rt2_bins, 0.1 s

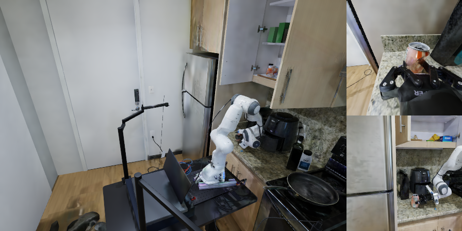R 480 274 62, 33 90 -30, 94 -34 1, 62. Camera -820 -911 1013, 38 83 -41, 91 -41 0

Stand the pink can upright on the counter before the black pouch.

0 128 128 128 128 128 128 189
